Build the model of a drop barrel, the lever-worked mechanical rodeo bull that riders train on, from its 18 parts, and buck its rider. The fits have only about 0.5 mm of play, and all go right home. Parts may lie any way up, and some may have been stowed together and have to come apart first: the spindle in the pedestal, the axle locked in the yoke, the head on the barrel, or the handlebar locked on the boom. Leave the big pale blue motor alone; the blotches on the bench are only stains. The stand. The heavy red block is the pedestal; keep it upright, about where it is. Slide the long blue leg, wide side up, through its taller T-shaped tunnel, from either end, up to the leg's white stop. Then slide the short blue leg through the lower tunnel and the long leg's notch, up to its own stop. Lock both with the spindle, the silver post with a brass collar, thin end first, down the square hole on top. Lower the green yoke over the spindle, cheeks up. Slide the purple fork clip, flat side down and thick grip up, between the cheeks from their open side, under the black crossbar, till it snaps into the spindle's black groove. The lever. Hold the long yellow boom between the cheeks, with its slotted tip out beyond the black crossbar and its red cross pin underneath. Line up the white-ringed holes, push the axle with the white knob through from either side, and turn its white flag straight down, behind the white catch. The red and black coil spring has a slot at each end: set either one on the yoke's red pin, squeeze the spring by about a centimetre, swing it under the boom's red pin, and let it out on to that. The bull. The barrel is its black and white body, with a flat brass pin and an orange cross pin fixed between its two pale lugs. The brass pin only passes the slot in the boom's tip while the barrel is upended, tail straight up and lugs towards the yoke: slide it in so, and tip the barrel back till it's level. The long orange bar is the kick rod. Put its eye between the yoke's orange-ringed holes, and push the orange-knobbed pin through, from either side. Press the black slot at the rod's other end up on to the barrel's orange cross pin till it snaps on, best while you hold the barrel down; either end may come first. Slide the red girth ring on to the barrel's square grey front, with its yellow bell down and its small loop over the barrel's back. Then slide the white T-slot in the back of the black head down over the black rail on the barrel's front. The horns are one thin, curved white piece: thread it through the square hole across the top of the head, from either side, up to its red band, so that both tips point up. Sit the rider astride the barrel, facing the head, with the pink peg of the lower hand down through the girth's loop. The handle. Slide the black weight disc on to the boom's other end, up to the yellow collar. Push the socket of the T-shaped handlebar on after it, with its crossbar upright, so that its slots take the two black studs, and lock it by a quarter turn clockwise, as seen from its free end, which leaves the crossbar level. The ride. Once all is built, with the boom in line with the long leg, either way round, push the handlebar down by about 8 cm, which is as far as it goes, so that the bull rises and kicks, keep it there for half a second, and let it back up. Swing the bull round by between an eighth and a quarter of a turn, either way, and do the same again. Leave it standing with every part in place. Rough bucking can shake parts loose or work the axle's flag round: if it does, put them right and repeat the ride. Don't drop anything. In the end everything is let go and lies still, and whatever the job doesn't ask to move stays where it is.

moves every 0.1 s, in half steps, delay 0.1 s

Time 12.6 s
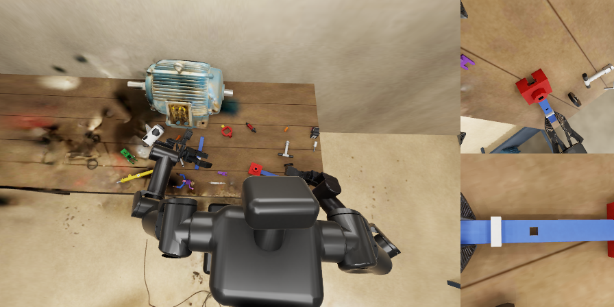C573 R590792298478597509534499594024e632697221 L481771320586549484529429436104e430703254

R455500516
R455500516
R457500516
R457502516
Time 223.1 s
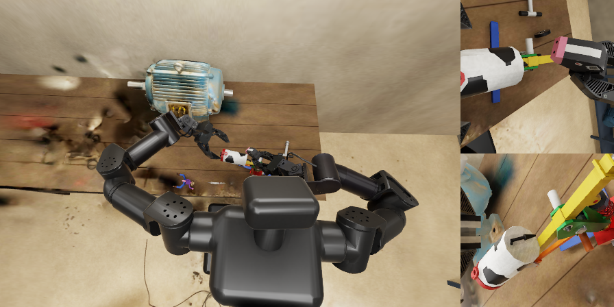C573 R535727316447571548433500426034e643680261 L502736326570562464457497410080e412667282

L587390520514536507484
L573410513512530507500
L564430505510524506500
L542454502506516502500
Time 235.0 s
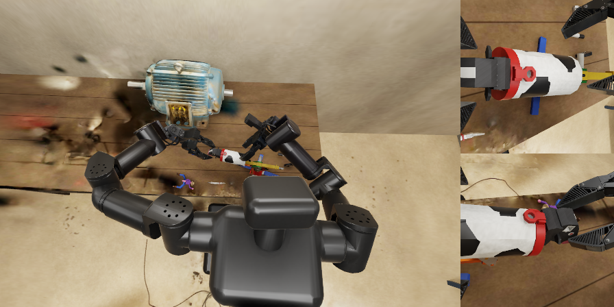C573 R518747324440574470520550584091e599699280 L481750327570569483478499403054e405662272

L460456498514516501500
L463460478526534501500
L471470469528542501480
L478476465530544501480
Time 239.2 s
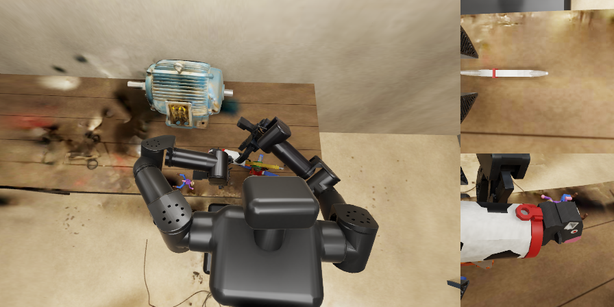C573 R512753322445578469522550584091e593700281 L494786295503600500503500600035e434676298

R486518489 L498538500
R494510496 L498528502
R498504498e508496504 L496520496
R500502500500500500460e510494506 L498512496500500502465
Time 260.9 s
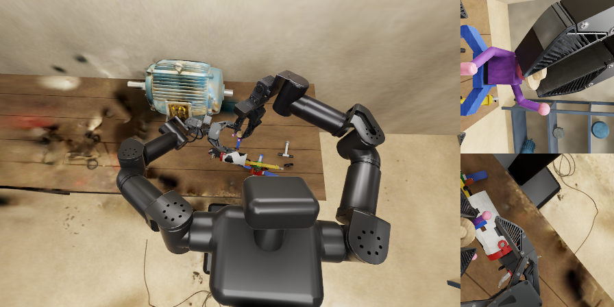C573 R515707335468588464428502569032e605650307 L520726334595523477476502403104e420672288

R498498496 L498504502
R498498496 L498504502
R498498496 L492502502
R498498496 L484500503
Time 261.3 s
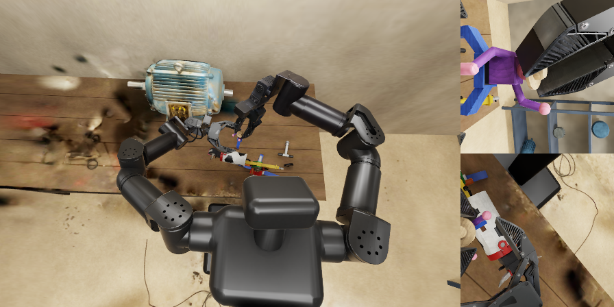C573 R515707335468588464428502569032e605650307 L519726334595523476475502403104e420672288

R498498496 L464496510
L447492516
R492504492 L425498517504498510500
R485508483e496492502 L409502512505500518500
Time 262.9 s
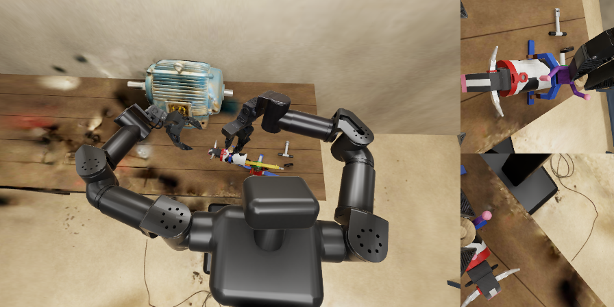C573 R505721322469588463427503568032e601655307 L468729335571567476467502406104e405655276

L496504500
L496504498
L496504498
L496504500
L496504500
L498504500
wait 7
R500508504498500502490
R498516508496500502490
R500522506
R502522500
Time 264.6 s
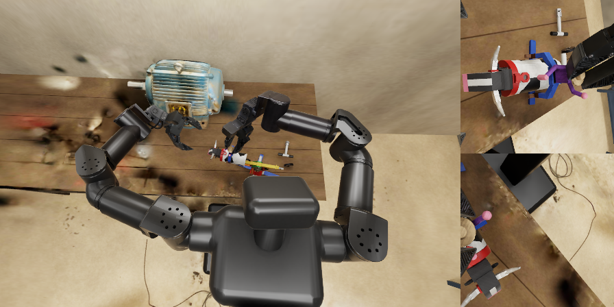C573 R505723323469587462427503568032e601656307 L468730335571567476467501406104e405655276

R502524500
R502524500
R502524500
R502522500
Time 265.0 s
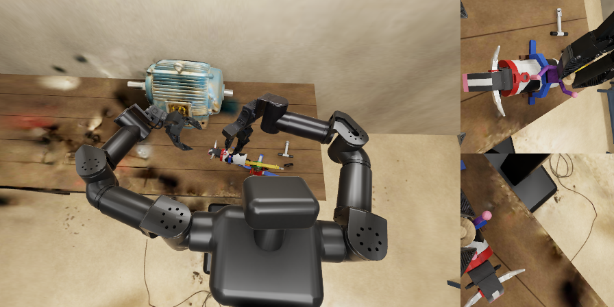C573 R505728323469587462427503568032e600658307 L468730335571567476467501406104e405655276

R502514500
R500504500
hold
hold
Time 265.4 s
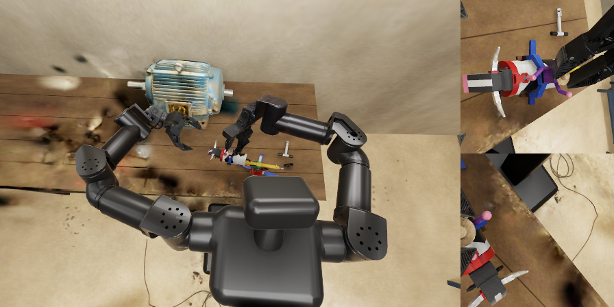C573 R505730322469587462427504568032e600660306 L468730335571567476467501406104e405655276

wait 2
R502504500
R502506500
R502510498
R502514500
R502516500
R502514500
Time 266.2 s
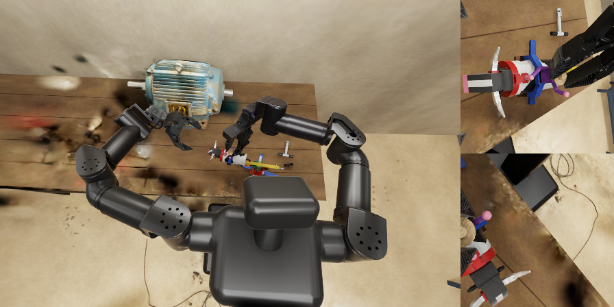C573 R505732322469587462427503568032e600660306 L468730335571567476467501406104e405655276

R500508498
R500504498
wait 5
R502502500500500500526
R502502500500500500526
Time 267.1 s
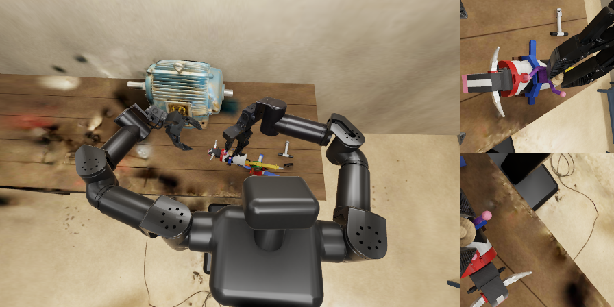C573 R505733322469587462427503568032e599661306 L468730335571567476467501406104e405655276

R502500500500500500524
R500498502500500500511
hold
hold
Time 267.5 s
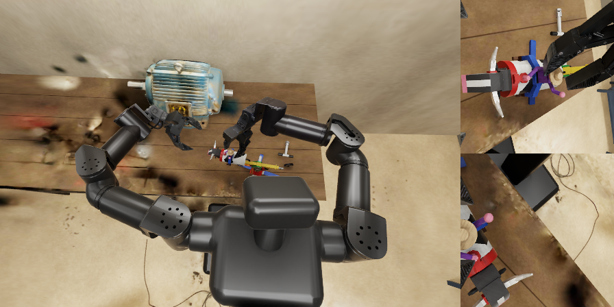C573 R505734322469587462427504568057e599661306 L468730335571567476467501406104e405655276

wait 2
R502490504
R504484506
R511464517
R517450523
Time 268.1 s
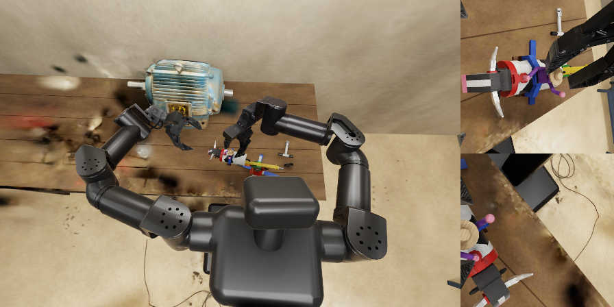C573 R506732323469587461427504568057e601660306 L468730335571567476467501406104e405655276

R557482531502508502500 L512498505498500502500
R595520530502516504500 L526496511494498504500
R621552523500524502479e600532452 L565488525488498505500
R620562511498524502479e595538444 L593484534482498509500
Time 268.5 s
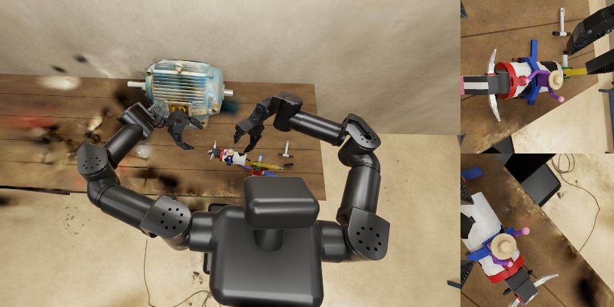C573 R520731329465587465432502573055e611659302 L471731337569568475469496405104e407655279

R614564501498524502484 L620482537479498511500
R616564501500524502494 L628484542479496513500
R618562497500524502500 L635488536479494513500
R622566493500526500500 L635494532479492513500
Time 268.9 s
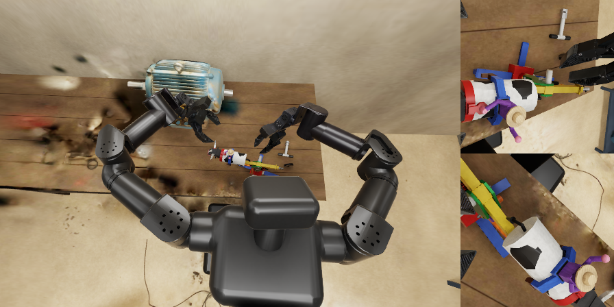C573 R543744331458587472445501584037e629664290 L493730344563569466476476406104e417656293

R623564489500526500500e563520423 L635498524481492515500
R623564485500526500500e556520420 L637500522481492515500
R619562483502528500500 L635498516481490513500
R621562479502530500500 L632500510483488515500
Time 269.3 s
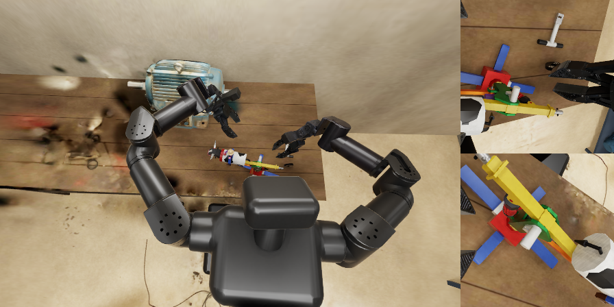C573 R568756329454587481461499592037e641667276 L519731349558571460488459409104e436656307

R619560477504528498500 L580496504492494508500e573488531
R617558473504528498500 L532492501e526486511
R597546474502522498500 L494498508
R581538476500520498500 L498496504
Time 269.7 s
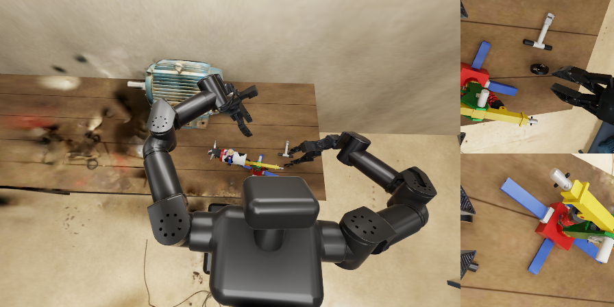C573 R591768325451587494480496598037e649666263 L532731349556572459494454412104e449655313

R549524486502512498500 L500496502
R535518488500508498500e505506478
R514506495e503508486
R508502496
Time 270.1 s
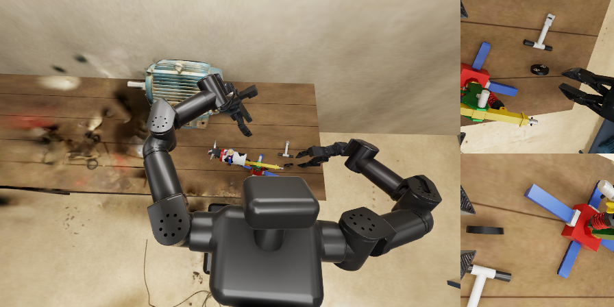C573 R600772323452588498487495599037e651666258 L532731350556572459494454412104e449655313

hold
hold
hold
hold
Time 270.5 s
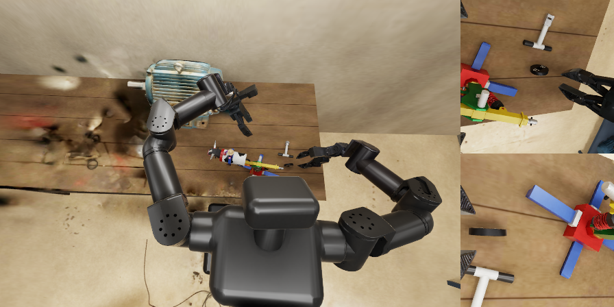C573 R600772322452588498488495599037e651666258 L532731350556572459494454411104e449655313

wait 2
R488520499496504500500
R478542499494506500500
R472550497494506502500
R476548495494506500500
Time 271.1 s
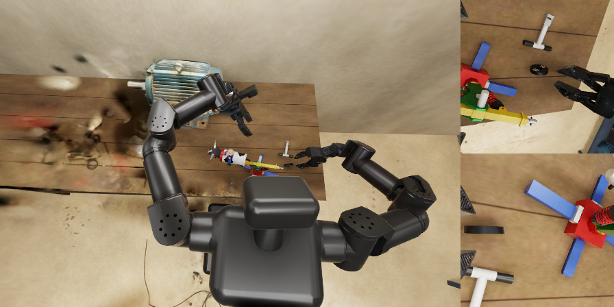C573 R598777323452588498491497600037e649669259 L532731350556572459494454411104e449655313

R482540495
R482532495
R488526495
R490520496
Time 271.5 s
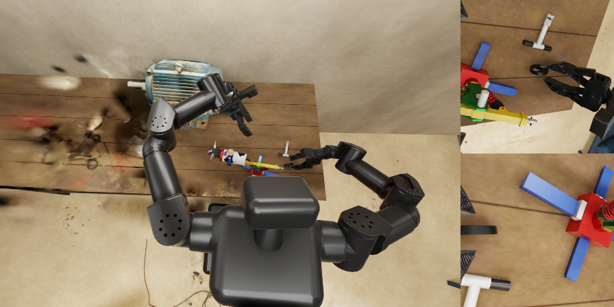C573 R594785322452588497493499600037e646673262 L532731350556572459494454411104e449655313

R494512498500500500463
R498506498500500500463
R500502498500500500473
R500502498500500500490
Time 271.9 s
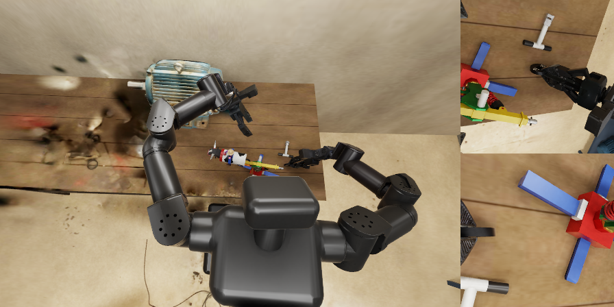C573 R593786322452588497493499600010e646674262 L532731350556572459494454411104e449655313

R500502498500500500490
R500502498498500500490
hold
hold
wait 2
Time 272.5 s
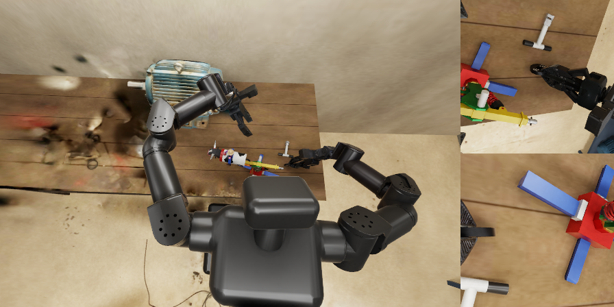C573 R593786322452588497493499600010e646674262 L532731350556572459494454411104e449655313

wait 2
R500494500
R500488500
R498468498502496500490
R498450502502494498490
R494444498504474490490
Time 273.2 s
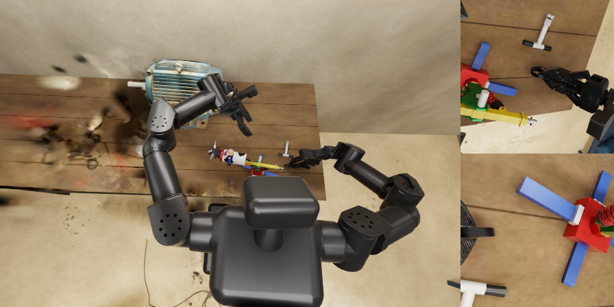C573 R593783321453588495491501600010e647672262 L532731350556572459494454411104e449655313

R488444493507456482490
R480444491507450480490
R482444489507450480490
R483442487507450480490
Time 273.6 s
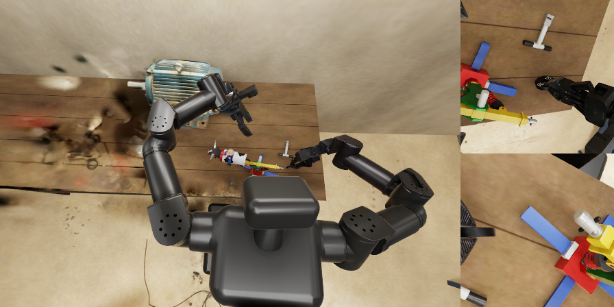C573 R592773317468594485461502592010e648667263 L532731350556572459494454411104e449655313

R483442487507448480490
R481444487507448480490
R479444485507450480490e493500516
R479444483507450480490e491502514
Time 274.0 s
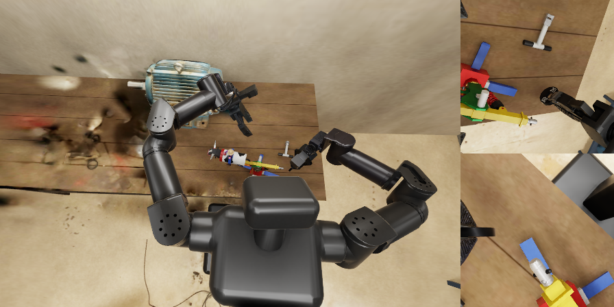C573 R591762313491598480431508572010e648664267 L532731350556572459494454411104e449655313

R475444483507448480490
R473444483509448480490
R469446481509448482490
R459454482509452484490
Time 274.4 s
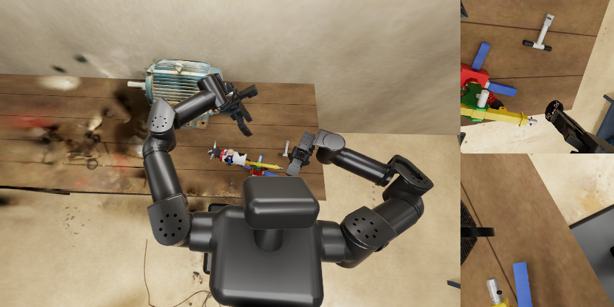C573 R587752309514598486412519543010e645665272 L532731350556572459494454411104e449655313

R449460486509456484490
R450480494504474492490
R456498504502492500490e474492539
R476502509e485480531
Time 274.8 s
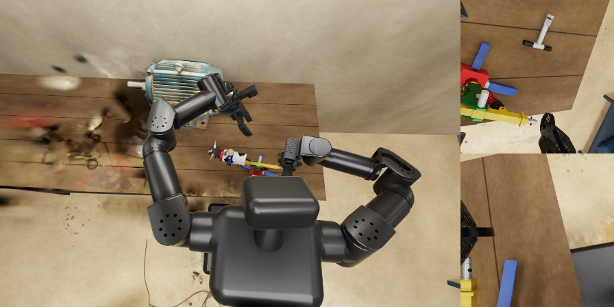C573 R578747306525597494406525522010e640666279 L532731350556572459494454411104e449655313

R488498509
R496498506
R498498502
hold
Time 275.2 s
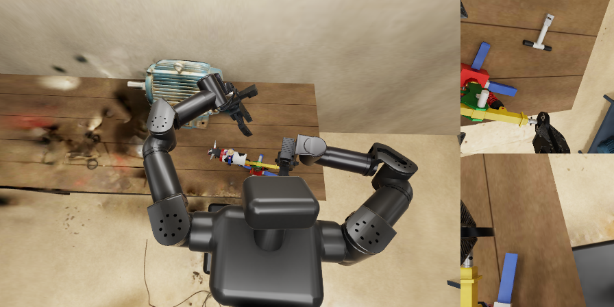C573 R576747307525597494406525522010e637664283 L532731350556572459494454411104e449655313

R498498502
R498498502
R498498502
R498498502
R498498502
R498498502
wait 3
R492500508500500502490
R485502511500500504490
R482504509
R482506505e485484523
R490504502e489482520
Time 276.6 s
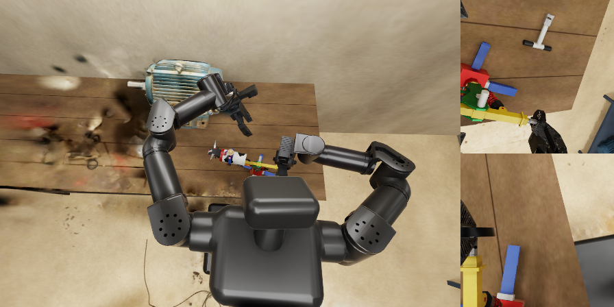C573 R572748308523597495405523522010e636664284 L532731350556572459494454411104e449655313

hold
hold
hold
hold
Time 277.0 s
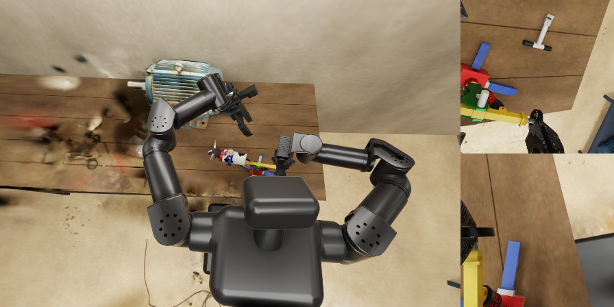C573 R572748309523597495405523522010e635662286 L532731350556572459494454411104e449655313

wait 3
R496502500
R492502502
R488502501
R488504501e487484519
R490502500e489482518
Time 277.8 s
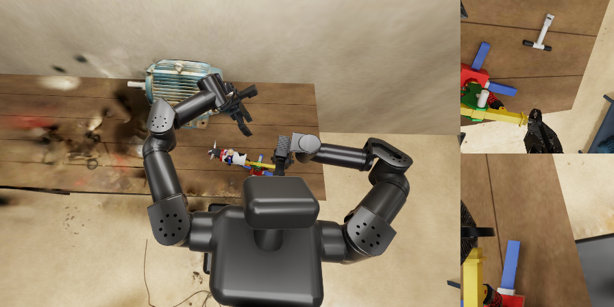C573 R571748309523597494405524522010e634662287 L532731350556572459494454411104e449655313

R498498504
hold
hold
hold
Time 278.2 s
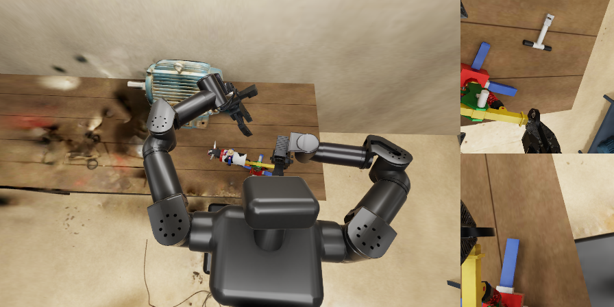C573 R570748309523597494405524522010e633660289 L532731350556572459494454411104e449655313

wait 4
R488504501508496498490
R476506503518494497490
R474506497510494496490
R476506495e477490523
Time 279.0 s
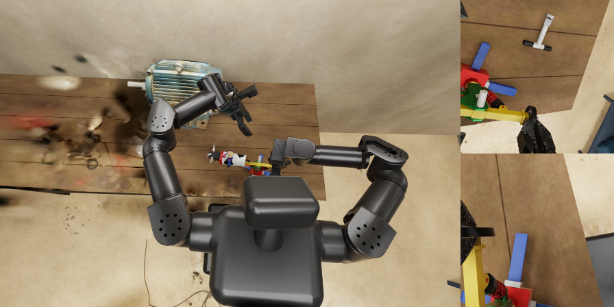C573 R568749310525597502405524522010e631661290 L532731350556572459494454411104e449655313

R480506499e485486517
R494500502
hold
hold
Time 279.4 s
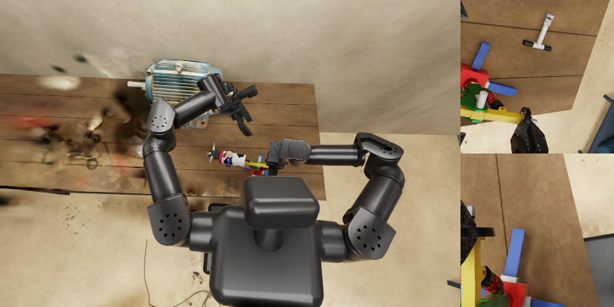C573 R565750310526597502405525520010e629660292 L532731350556572459494454411104e449655313

hold
R498502502500502502526
R498502502500502502526
R500500500500500500522
R504500500500500500509
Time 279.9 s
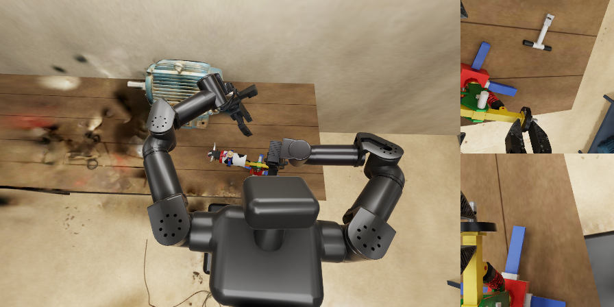C573 R564750310525597503405524521030e629660292 L532731350556572459494454411104e449655313

hold
hold
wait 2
R500492498
R496484498
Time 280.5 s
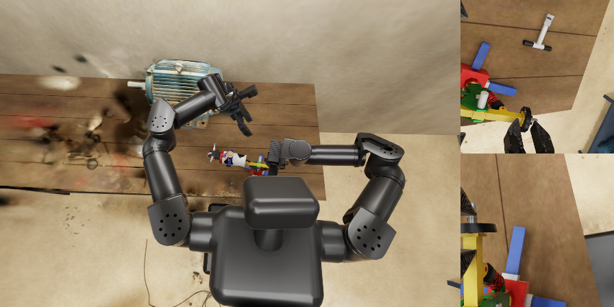C573 R565750310525597503405523521035e629660292 L532731350556572459494454411104e449655313

R490462500
R486446499e493460518
R497464520504520508500e512462501
R514486541505538516500
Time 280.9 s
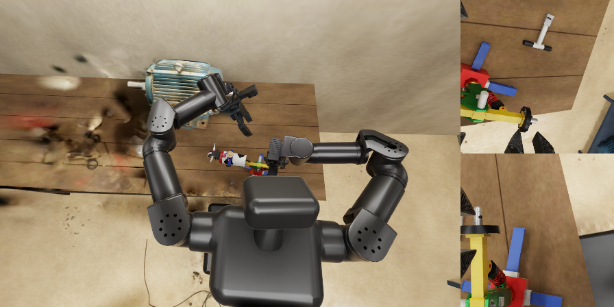C573 R562742311522598502406521526035e631656292 L532731350556572459494454411104e449655313

R530504541503550518512
R530512541503554520512
R530522535501552522509
R533524533501552522500
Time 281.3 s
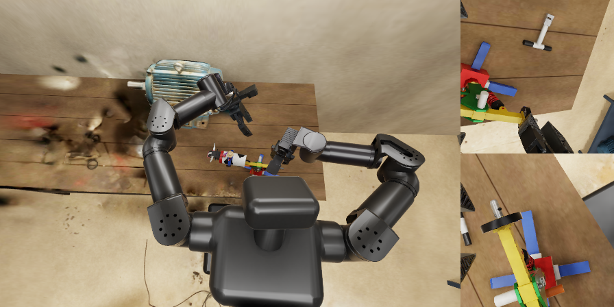C573 R567743318508600499417508555045e637655286 L532731350556572459494454411104e449655313

R531528531503552520500
R527532529503552520500
R525536525501552520500
R525538525503552520500
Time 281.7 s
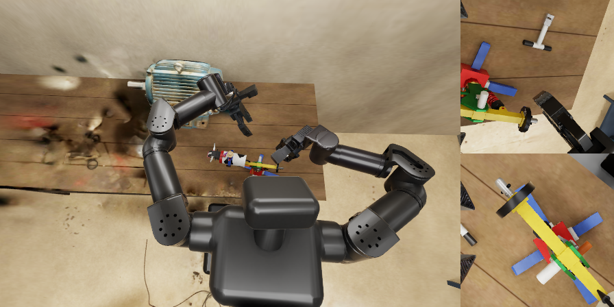C573 R572748326492600502443494582046e644658278 L532731350556572459494454411104e449655313

R523538523503552520500
R525540521503552518500
R525540521503552518500e510534462
R523540519503552518500e506538462
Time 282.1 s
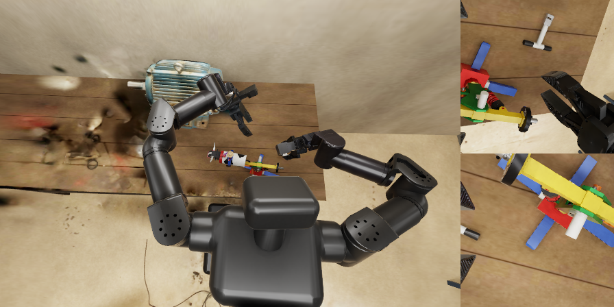C573 R576755332479597512479484596046e647663271 L532731350556572459494454411104e449655313

R521542517503554518500
R521540515501554516500
R521538515501554516500
R519538517503552516500
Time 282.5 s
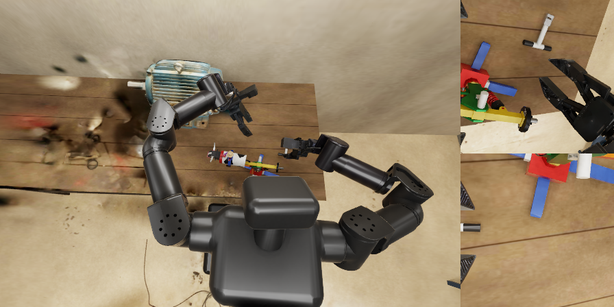C573 R580763337473593525520480596046e647669264 L532731350556572459494454411104e449655313

R517538513503552514500
R517536513503554514500
R513532513503552514500
R516532511501552514500e478556465
